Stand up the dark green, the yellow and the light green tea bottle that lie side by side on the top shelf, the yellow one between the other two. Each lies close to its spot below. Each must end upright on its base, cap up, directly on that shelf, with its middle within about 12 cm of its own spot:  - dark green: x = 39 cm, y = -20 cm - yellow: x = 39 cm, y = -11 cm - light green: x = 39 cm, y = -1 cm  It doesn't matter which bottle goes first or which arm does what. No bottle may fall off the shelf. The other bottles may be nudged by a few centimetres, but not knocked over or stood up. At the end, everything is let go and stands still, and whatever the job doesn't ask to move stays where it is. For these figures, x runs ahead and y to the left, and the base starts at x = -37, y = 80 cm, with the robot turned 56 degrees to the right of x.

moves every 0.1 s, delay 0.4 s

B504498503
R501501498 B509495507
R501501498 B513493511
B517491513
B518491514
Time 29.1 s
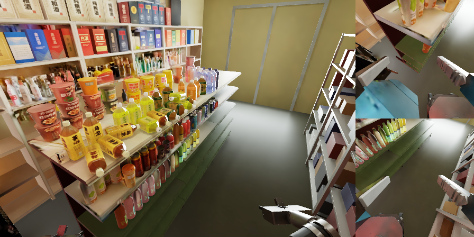C527 R598676374501569573600496503078e610641257 L383694356495568573600502505078e385643237 E500526

B518491515
B518490515
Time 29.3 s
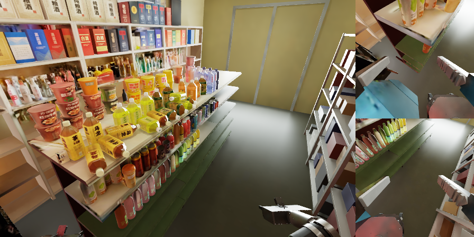C527 R598676374501569573600496503078e610641257 L383694356495568573600502505078e385643237 E500526

B518490515
B518490515
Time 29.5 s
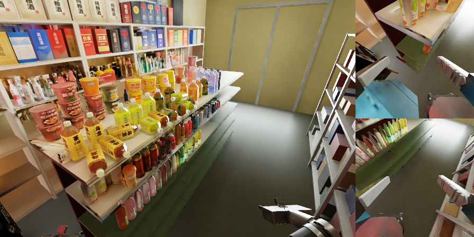C527 R598676374501569573600496503078e610641257 L383694356495568573600502505078e385643237 E500526

B518490515
B518490515
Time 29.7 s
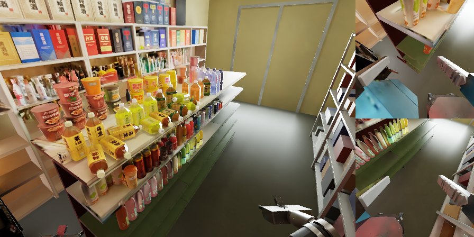C527 R598676374501569573600496503078e610641257 L383694356495568573600502505078e385643237 E500526

B517490515
B517491515
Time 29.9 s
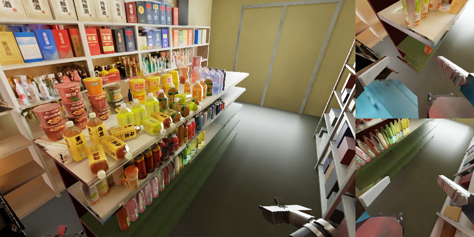C527 R598676374501569573600496503078e610641257 L383694356495568573600502505078e385643237 E500526

B517491515
B518491515
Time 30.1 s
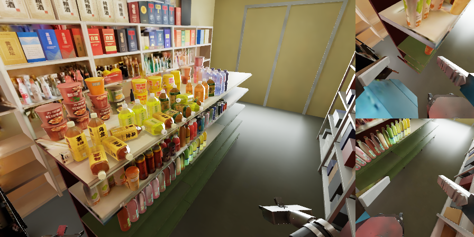C527 R598676374501569573600496503078e610641257 L383694356495568573600502505078e385643237 E500526

B518490515
B518490515
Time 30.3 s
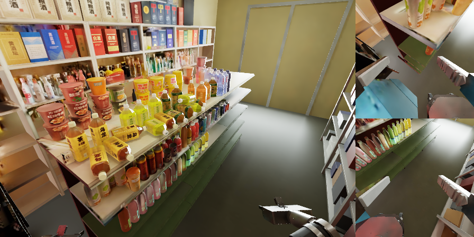C527 R598676374501569573600496503078e610641257 L383694356495568573600502505078e385643237 E500526

B518490515
B518490515
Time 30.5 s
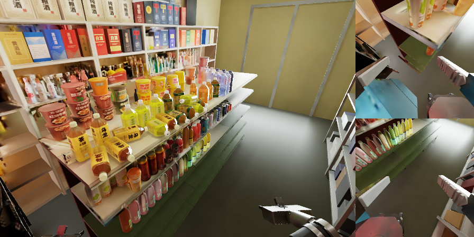C527 R598676374501569573600496503078e610641257 L383694356495568573600502505078e385643237 E500526

B518490515
B518490515
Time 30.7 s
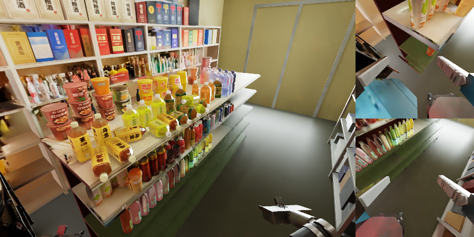C527 R598676374501569573600496503078e610641257 L383694356495568573600502505078e385643237 E500526

B518490515
B517490515
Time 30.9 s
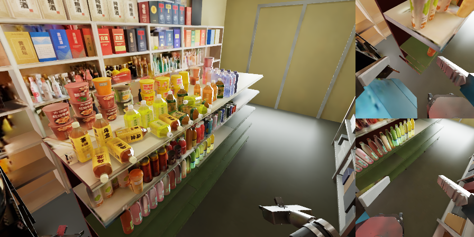C527 R598676374501569573600496503078e610641257 L383694356495568573600502505078e385643237 E500526

B517490515
B517490515
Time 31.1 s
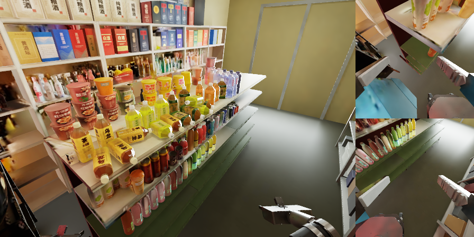C527 R598676374501569573600496503078e610641257 L383694356495568573600502505078e385643237 E500526

B518491515
B518491515
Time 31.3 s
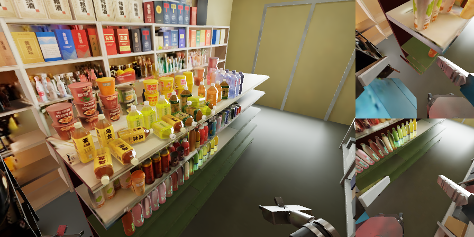C527 R598676374501569573600496503078e610641257 L383694356495568573600502505078e385643237 E500526

B518491514
B518490515
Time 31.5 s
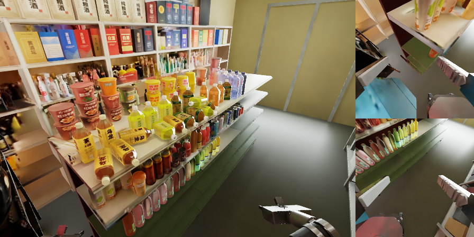C527 R598676374501569573600496503078e610641257 L383694356495568573600502505078e385643237 E500526

B517490515
B517490515
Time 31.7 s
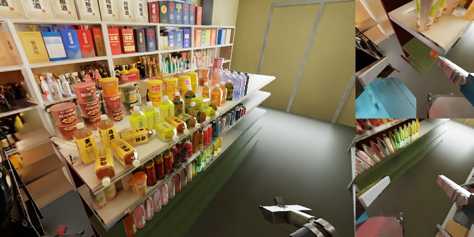C527 R598676374501569573600496503078e610641257 L383694356495568573600502505078e385643237 E500526

B517490515
B518490515
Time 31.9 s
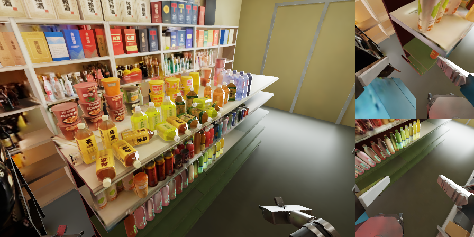C527 R598676374501569573600496503078e610641257 L383694356495568573600502505078e385643237 E500526

B518490515
B518490515
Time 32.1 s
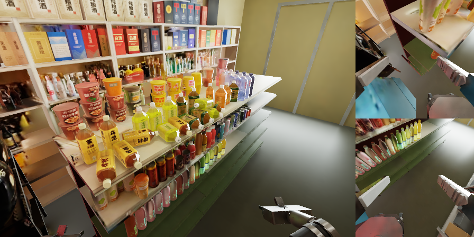C527 R598676374501569573600496503078e610641257 L383694356495568573600502505078e385643237 E500526

B518490515
B517490515
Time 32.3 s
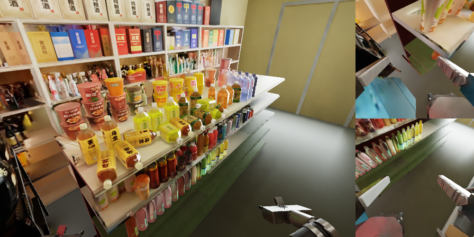C527 R598676374501569573600496503078e610641257 L383694356495568573600502505078e385643237 E500526

B517490515
B517490515
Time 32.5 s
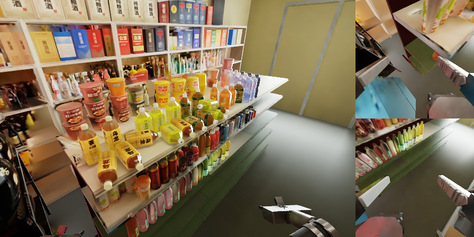C527 R598676374501569573600496503078e610641257 L383694356495568573600502505078e385643237 E500526

B518490515
B518490515
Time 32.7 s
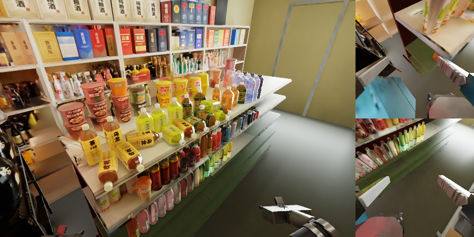C527 R598676374501569573600496503078e610641257 L383694356495568573600502505078e385643237 E500526

B518490515
B518490515
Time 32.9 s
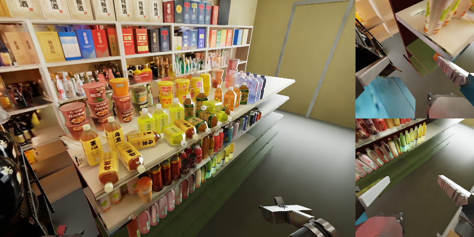C527 R598676374501569573600496503078e610641257 L383694356495568573600502505078e385643237 E500526

B517490515
B517490515
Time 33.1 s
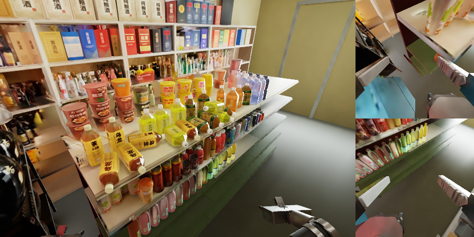C527 R598676374501569573600496503078e610641257 L383694356495568573600502505078e385643237 E500526

B517490515
B517490515
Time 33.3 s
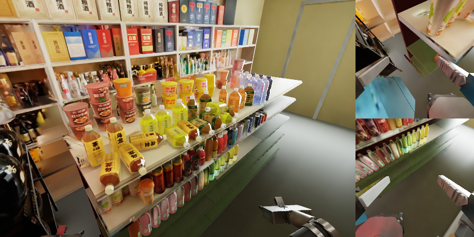C527 R598676374501569573600496503078e610641257 L383694356495568573600502505078e385643237 E500526

B518490515
B518490514
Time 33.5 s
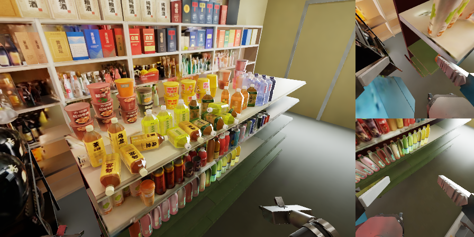C527 R598676374501569573600496503078e610641257 L383694356495568573600502505078e385643237 E500526

B518490515
B517490515
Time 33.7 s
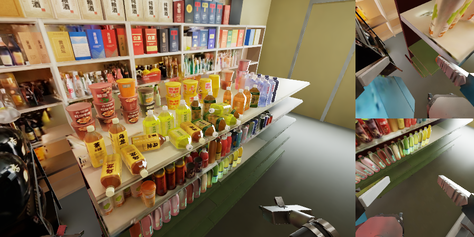C527 R598676374501569573600496503078e610641257 L383694356495568573600502505078e385643237 E500526

B517490515
B517490515
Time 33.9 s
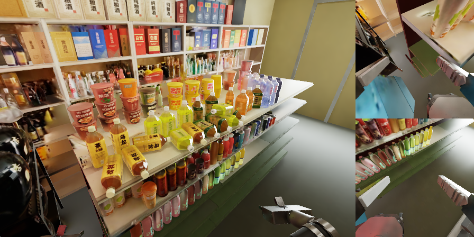C527 R598676374501569573600496503078e610641257 L383694356495568573600502505078e385643237 E500526

B517490515
B517490515
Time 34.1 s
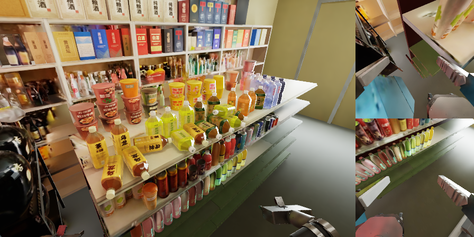C527 R598676374501569573600496503078e610641257 L383694356495568573600502505078e385643237 E500526

B518490515
B518490515
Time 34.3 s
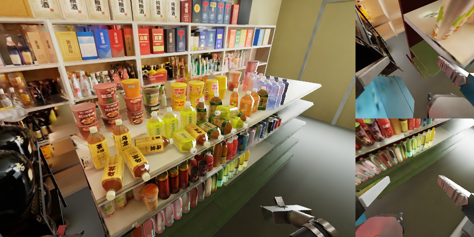C527 R598676374501569573600496503078e610641257 L383694356495568573600502505078e385643237 E500526

B518490515
B517490515
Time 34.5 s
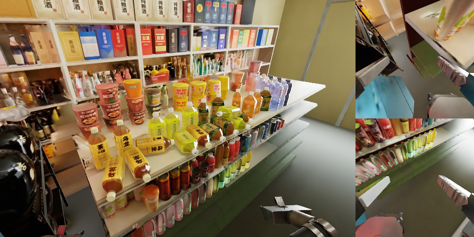C527 R598676374501569573600496503078e610641257 L383694356495568573600502505078e385643237 E500526

B517490515
B517490515
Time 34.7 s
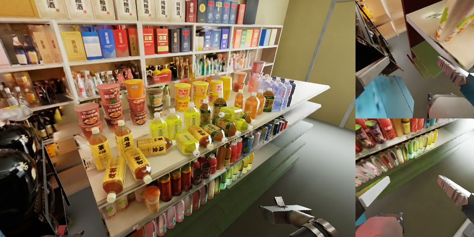C527 R598676374501569573600496503078e610641257 L383694356495568573600502505078e385643237 E500526

B517491515
B517490515
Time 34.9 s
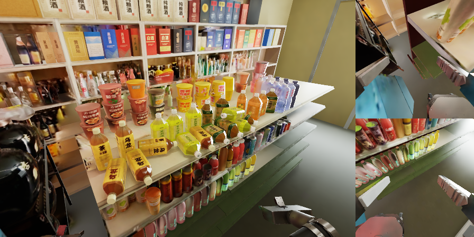C527 R598676374501569573600496503078e610641257 L383694356495568573600502505078e385643237 E500526

B517490515
B517490515
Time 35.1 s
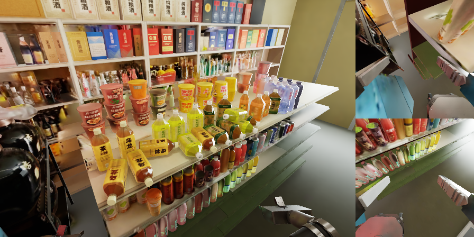C527 R598676374501569573600496503078e610641257 L383694356495568573600502505078e385643237 E500526

B517490514
B518490514
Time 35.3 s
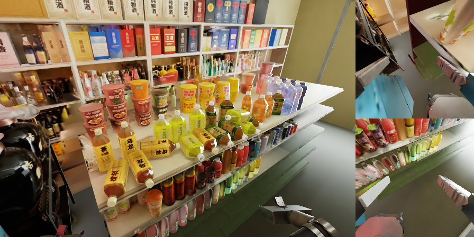C527 R598676374501569573600496503078e610641257 L383694356495568573600502505078e385643237 E500526

B518490515
B518490515
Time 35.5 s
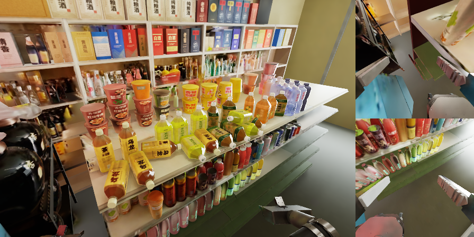C527 R598676374501569573600496503078e610641257 L383694356495568573600502505078e385643237 E500526

B517490515
B517490515
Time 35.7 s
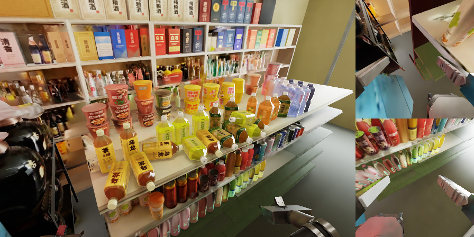C527 R598676374501569573600496503078e610641257 L383694356495568573600502505078e385643237 E500526

B517490515
B517490515
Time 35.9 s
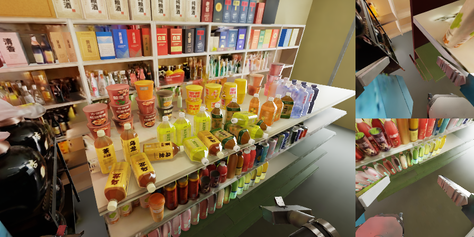C527 R598676374501569573600496503078e610641257 L383694356495568573600502505078e385643237 E500526

B517490515
B517490515
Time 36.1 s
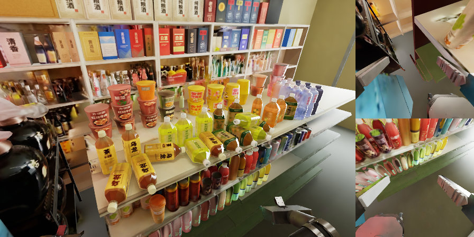C527 R598676374501569573600496503078e610641257 L383694356495568573600502505078e385643237 E500526

B517490515
B517490515
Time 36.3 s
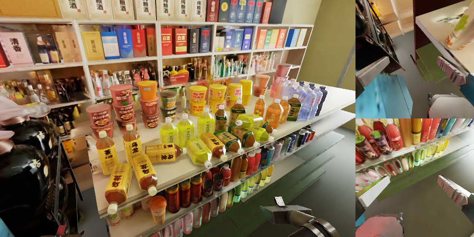C527 R598676374501569573600496503078e610641257 L383694356495568573600502505078e385643237 E500526

B517490515
B518491515
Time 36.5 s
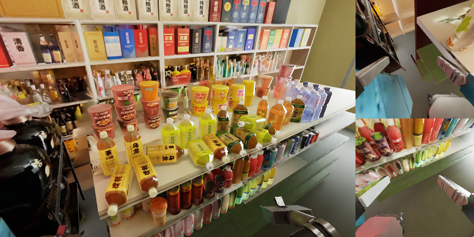C527 R598676374501569573600496503078e610641257 L383694356495568573600502505078e385643237 E500526

B518491515
B518491515
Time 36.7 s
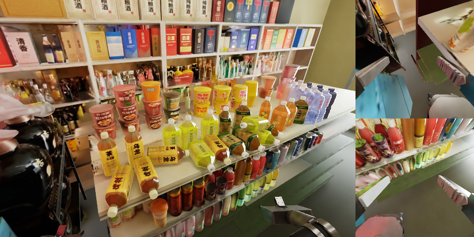C527 R598676374501569573600496503078e610641257 L383694356495568573600502505078e385643237 E500526

B518491515
B518491514
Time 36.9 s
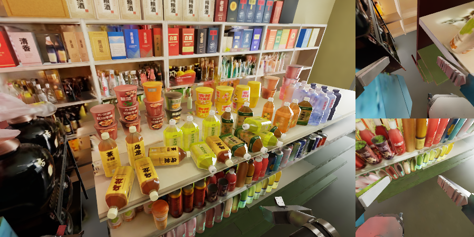C527 R598676374501569573600496503078e610641257 L383694356495568573600502505078e385643237 E500526

B518492515
B518492515
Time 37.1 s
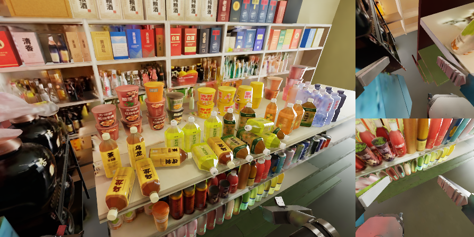C527 R598676374501569573600496503078e610641257 L383694356495568573600502505078e385643237 E500526

B518492515
B518492515
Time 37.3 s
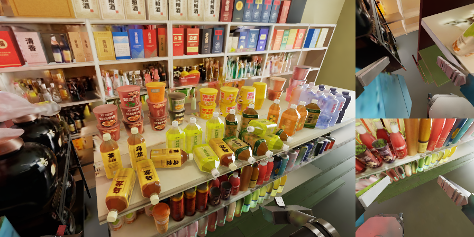C527 R598676374501569573600496503078e610641257 L383694356495568573600502505078e385643237 E500526

B518492515
B518492515
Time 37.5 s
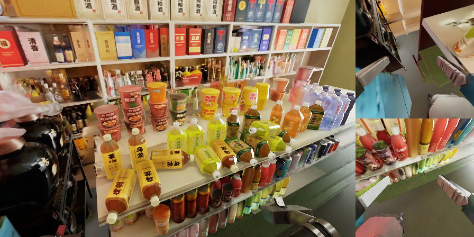C527 R598676374501569573600496503078e610641257 L383694356495568573600502505078e385643237 E500526

B518492515
B518492515
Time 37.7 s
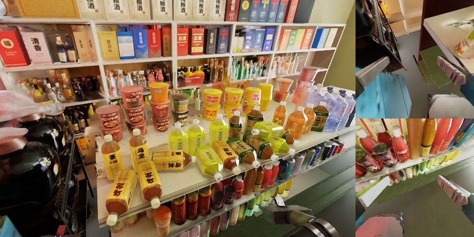C527 R598676374501569573600496503078e610641257 L383694356495568573600502505078e385643237 E500526

B518492515
B519491515
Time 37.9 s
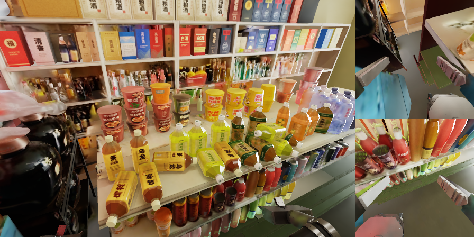C527 R598676374501569573600496503078e610641257 L383694356495568573600502505078e385643237 E500526

B519491515
B514494511
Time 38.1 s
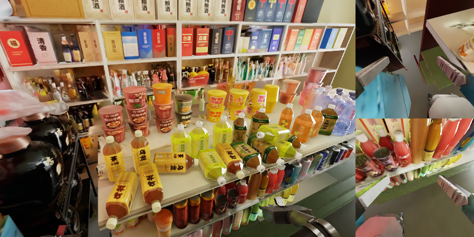C527 R598676374501569573600496503078e610641257 L383694356495568573600502505078e385643237 E500526

B510496507
B505498504
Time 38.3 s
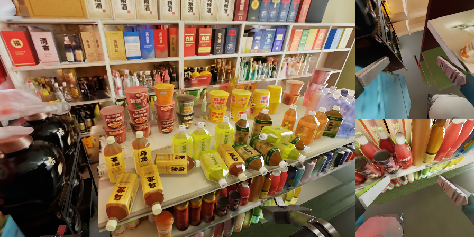C527 R598676374501569573600496503078e610641257 L383694356495568573600502505078e385643237 E500526

hold
hold
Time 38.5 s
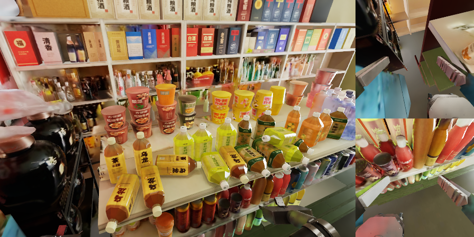C527 R598676374501569573600496503078e610641257 L383694356495568573600502505078e385643237 E500526

hold
hold
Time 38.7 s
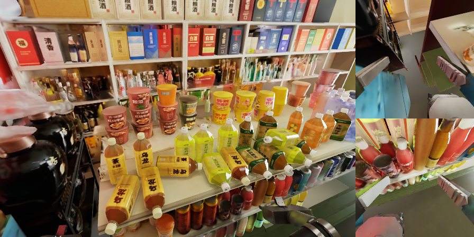C527 R598676374501569573600496503078e610641257 L383694356495568573600502505078e385643237 E500526

R499488501504499500500
R499476502507497501500
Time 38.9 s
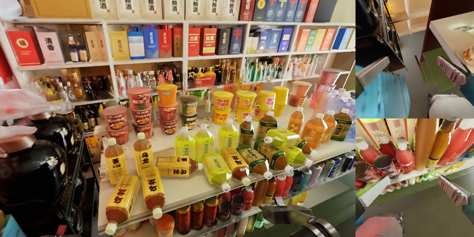C527 R598676374501569573600496503078e610641257 L383694356495568573600502505078e385643237 E500526

R499466502510496502494e526496491
R499459502512496502494e532494490
R499455502513494500493
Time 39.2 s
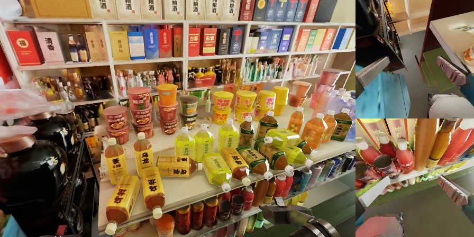C527 R598675374500568574600496503078e610641257 L383694356495568573600502505078e385643237 E500526

R499452503514494501495
R498454504514495502494
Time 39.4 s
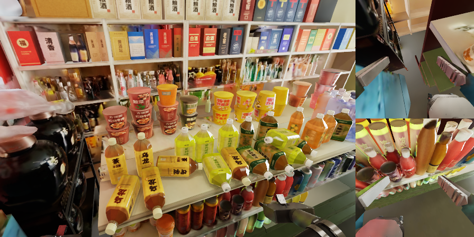C527 R597668375497563578600498506076e613640255 L383694356495568573600502505078e385643237 E500526

R498456505513495502494e529489497
R498464504510496501494e532487500
